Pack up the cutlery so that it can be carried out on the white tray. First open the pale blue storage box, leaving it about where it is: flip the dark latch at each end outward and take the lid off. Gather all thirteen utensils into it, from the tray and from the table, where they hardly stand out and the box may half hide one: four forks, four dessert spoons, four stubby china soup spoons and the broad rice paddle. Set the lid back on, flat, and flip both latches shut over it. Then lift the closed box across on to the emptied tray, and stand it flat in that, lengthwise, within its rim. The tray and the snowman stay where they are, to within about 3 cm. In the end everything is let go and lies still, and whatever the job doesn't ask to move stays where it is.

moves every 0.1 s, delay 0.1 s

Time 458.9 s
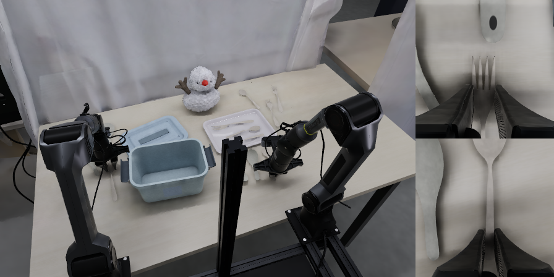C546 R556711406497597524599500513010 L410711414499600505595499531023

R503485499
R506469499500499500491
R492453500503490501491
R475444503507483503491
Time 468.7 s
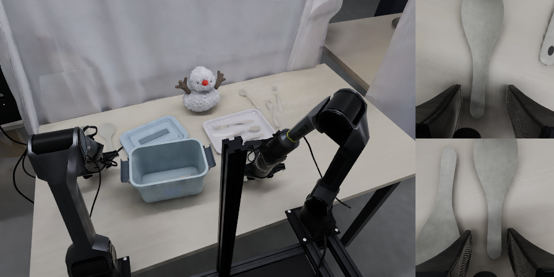C546 R540711404495593536599500514037 L399710410474590536580499560048

R503501501 L497502503
R504501500 L497502502
R504501500 L497502501
R504501500 L497502500
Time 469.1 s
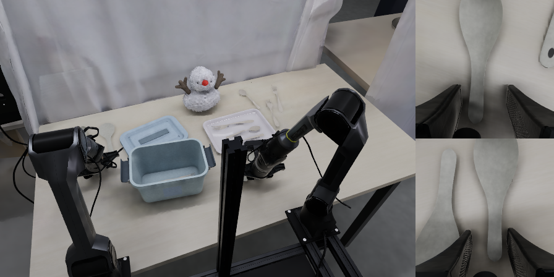C546 R540711405495593537599500514037 L399710411474589537580499559048

R503501500499502500464 L498502500500499500460
R503501500499502500464 L498502501500499500460
R502501499499501500478 L498502501500499500466
R502501499500501500487 L500502500500500500485
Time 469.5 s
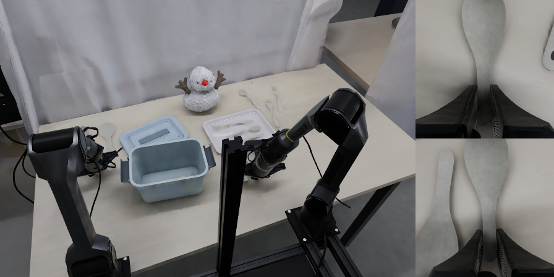C546 R541711405496593537599499514014 L398710411474589537580499560015

R502501499500501500487 L500502499499500500487
R502501499499501500487 L500501499499500500487
R502501499 L500502498499500500487
R502501499 L500501499
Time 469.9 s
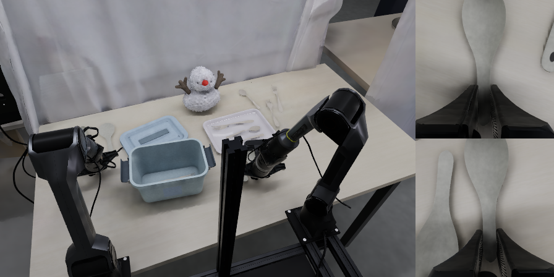C546 R541711405495593537599500513014 L398710411474589537580498560014

R503501499
R503501499 L500501498
R502501499
R502501499
R502501499
R503501499
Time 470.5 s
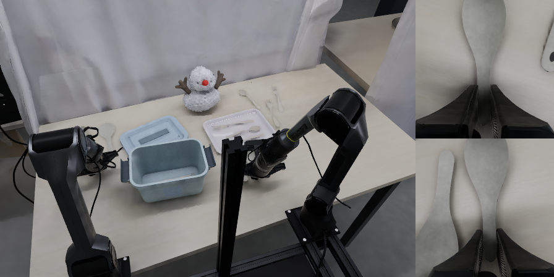C546 R541711405495593537599499514014 L398710411474589537580499560014

R503501499
R502501499 L498485499499501500490
R502501499 L495469500499502500490
R503501499 L503450499498513500490
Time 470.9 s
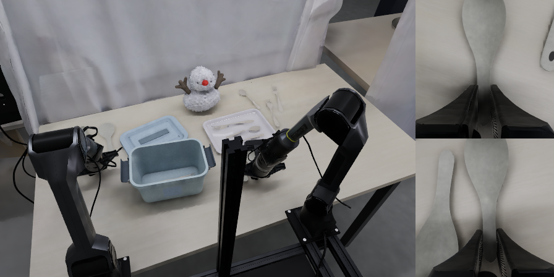C546 R541711405495593537599499514014 L398710411475590536580499559014

R503501499 L506450502501515500490
R503501499 L514437504502525499490
R502501499 L525433499502532499490
R503501499 L535426492501540500490
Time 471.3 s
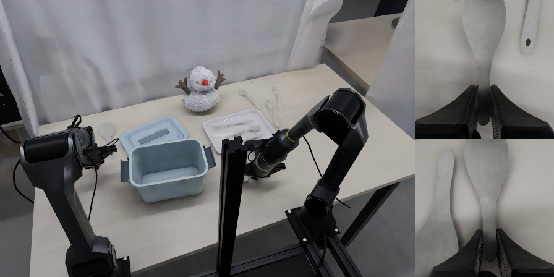C546 R541711405495593537599499514014 L402697409484593534590500543014

R503501499 L543430486501543501490
R502501499 L547435482501544501490
R502501499 L552444479501544502490
R503501499 L556449478501544502490
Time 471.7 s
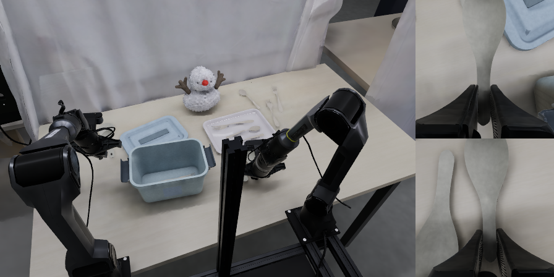C546 R541711405495593537599499514014 L415679404503594534600497499014

R503501499 L559459479500544502490
R502501499 L561466479500543503490
R502501499 L564480483498543504490
R503501499 L567491486497542506490
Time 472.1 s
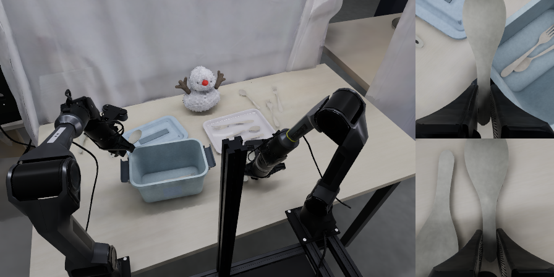C546 R541711405495593537599499514014 L434670397518595525587496452014

R503501499 L561515496495540510490
R502501499 L553537503492537514490
R503501499 L534552509492530518490
R502501499 L519556512493523520490
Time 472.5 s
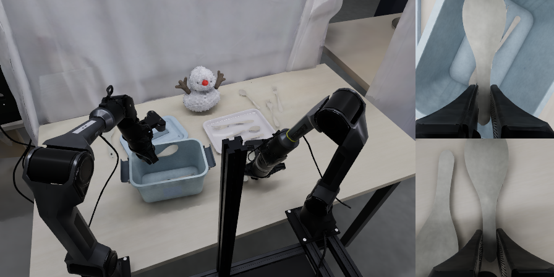C546 R541711405495593537599499514014 L455678394516599505558495419014

R502501499 L505544512497515517490
R503501499 L500532512500510513490
R503501499 L498516511502505509490
R502501499 L499507511503503506490
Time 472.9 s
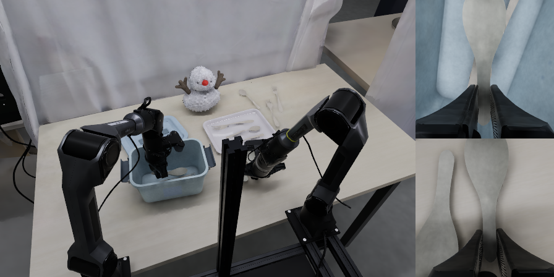C546 R541711405495593537599499514014 L458695395499600493543494410014

R504487499 L499499510504501503490
R506472499 L500498507504501501490
R498451499503492500490 L500498506503501501520
R490435501506484500490 L500498505503501501520
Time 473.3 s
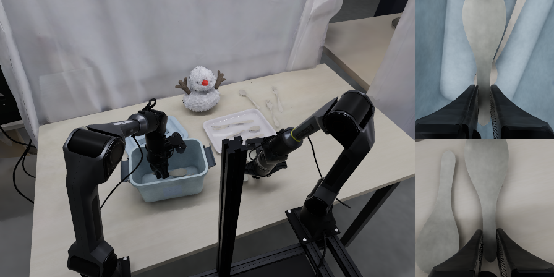C546 R541707404494593536599500515014 L458696396495600494542496409015

R476428499506476500490 L500498505503501501515
R466428495504472500490 L500498505503501500500
R456432492501469500490 L499480505506493495500
R450436490500467499490 L497462504508485490500
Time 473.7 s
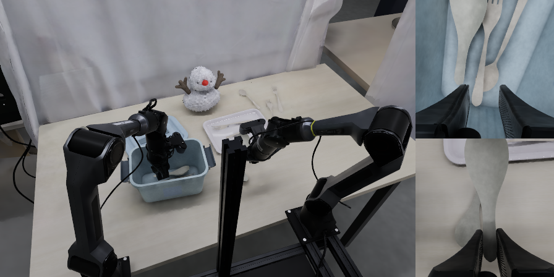C546 R534685405486591539593498537014 L458696397495600495541498409032

R441445488498464498490 L484444510511475487500
R435454486496462496490 L471435517512467485500
R430474485494461494490 L456442527512463486500
R427487484493461492490 L449450534513461488500
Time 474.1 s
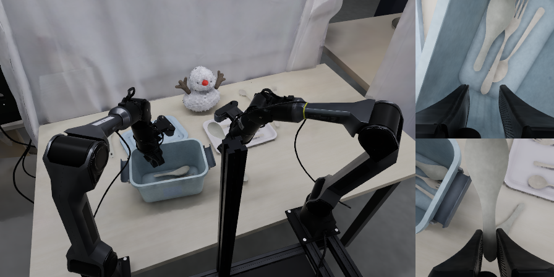C546 R515669403476593529571497570014 L452682401507600507563501422032

R428506484493461490490 L444467541513460490513
R429518484493462489490 L443479544513460491513
R437534485494463488490 L442494549513460493507
R444544486495464487490 L441507552513460494500
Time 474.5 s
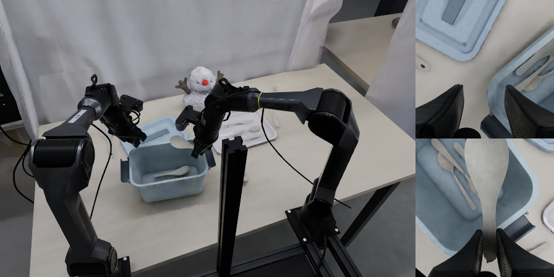C546 R491673400479597511535497593014 L434673414509597523590502456044

R458547489497468489490 L443519551512461495500
R470546491498473490490 L444525550512462496500
R482535493499479493490 L447531547511464497500
R489525495499484495490 L448534545511465499500
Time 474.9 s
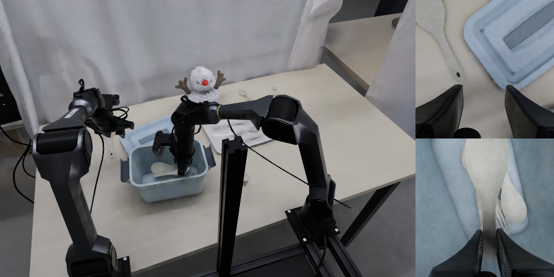C546 R478691397492600501502499600014 L417683429501594535600500498044

R493513497500489498490 L458535535510468500500
R495506499500493500490 L468534527509471501500
R495499499501496501490 L480518517507482501500
R496497498501497501490 L488503510505490501500
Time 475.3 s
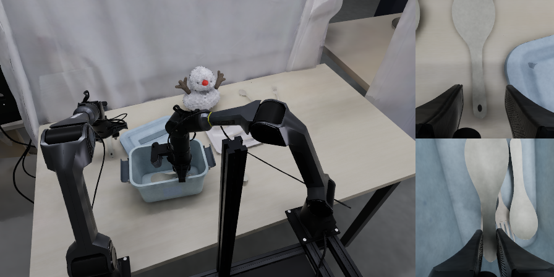C546 R477697397496600499491500600014 L405698438488591539595499531044

R496497498500498501520 L494492506504497501500
R496497498500498502520 L496489504504499501500
R496497498500498501516 L497489504503499501500
R496497498 L497490504503499501500
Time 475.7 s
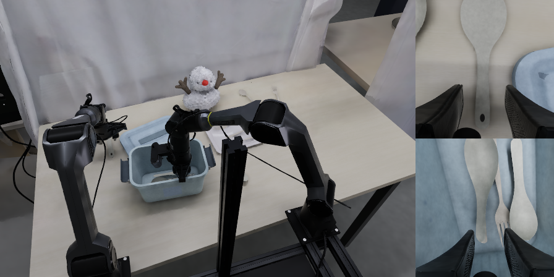C546 R477697397496600499490500599032 L403700439486591540593499536044

R496497499 L497491503
R498497499 L498491503
R499497499 L498492502
R500498500 L499495502
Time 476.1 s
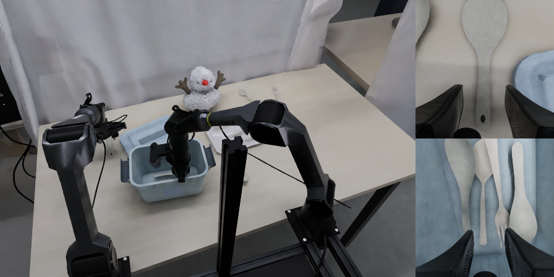C546 R476697397496600500488500599033 L403699440485590541593499536044

L499497501
R500478500500508504500
R501459499500515508500
R515439505499526512500
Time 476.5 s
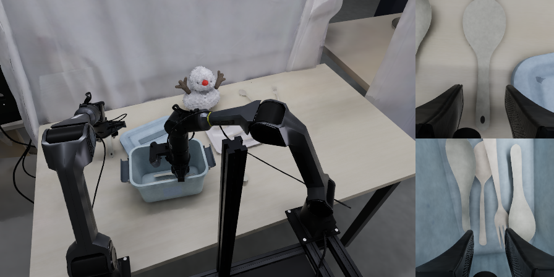C546 R476694397493600500491499600033 L403698440485590542593499536044

R531430509499534513500
R551441519498540510500
R564455527498543507500
R570477532497544503515
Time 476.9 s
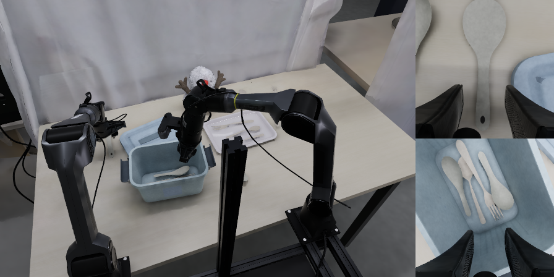C546 R485673400480598506525500597033 L403698440485590542593499536044

R572492533496544500515
R569508534495544497508
R567517534494543495500
R561527532491542493500
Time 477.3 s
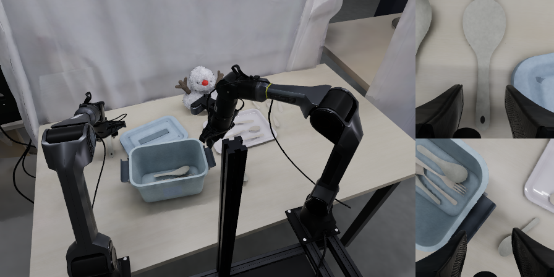C546 R507670410484598509568504574047 L403698440485590542593499536044

R555533530489541492500
R546543525486540492500
R539553520483539491500
R523559510483533493500
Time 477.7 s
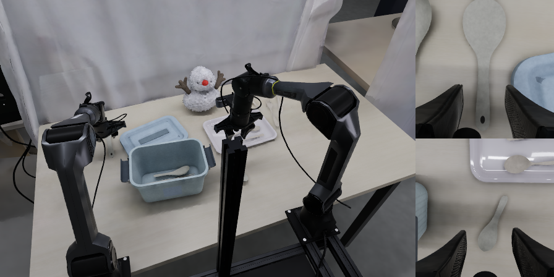C546 R524681420496600502593503537047 L403698440485590542593499536044

R508560503486528495500
R500541499492517497500
R499522499496510499500
R501508500499505500500
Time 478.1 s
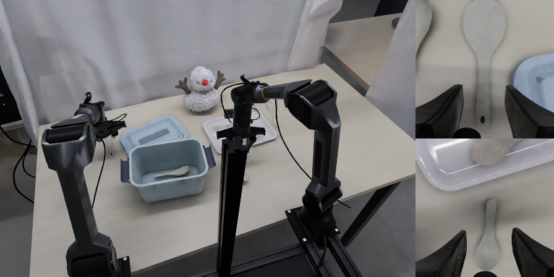C546 R527697421502599489599500511047 L403698440485590542593499536044

R502503500
R503503499
R503503499
R502503499
R501502500
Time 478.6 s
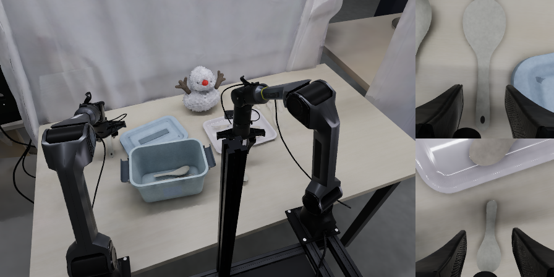C546 R527698421501599488600500509047 L403698440485590542593499536044

hold
hold
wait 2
R502516499500503500500 L498515506
R504532498500506500500 L496531512500501500500
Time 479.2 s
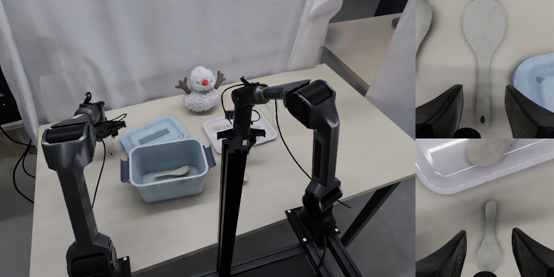C546 R527698421501599488600500508047 L403698440485590542593499536044

R503537498500505500500 L496538512
R501534499500503500500 L497540508
R499522500 L498529505
R499514501 L498520504
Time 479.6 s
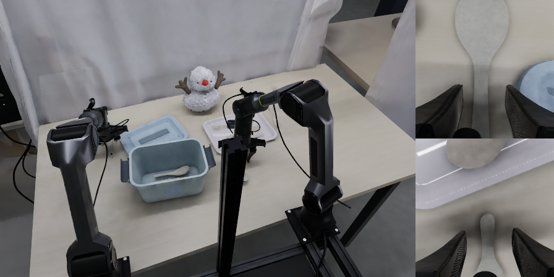C546 R528709420501599488600499503047 L402707443485590542593499536044

R499506501 L498512502
R499504500 L498509501
R499504500 L498507500
R499504501 L499507499
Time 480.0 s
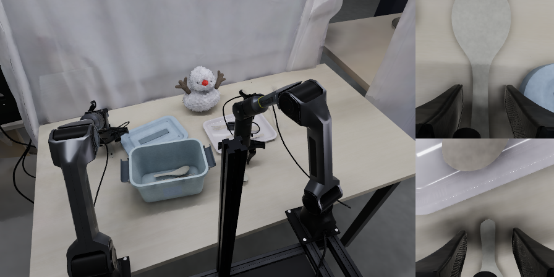C546 R528711420501599488600499502047 L402709444485589543593498536044

R499504501500500500460 L499507499499500500460
R499504500500500500460 L499507499499500500460
R500504500500499500466 L499506499499500500470
R499504499500499500486 L499504499500500500484
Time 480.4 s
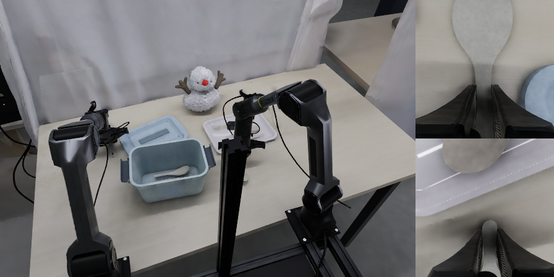C546 R528711420500599488600500502014 L402710444485589542593498536017

R499504499500499500487 L500504499499500500484
R500504499500500500487 L500504499499501500484
R500503499 L500504498
R499504499 L500504498
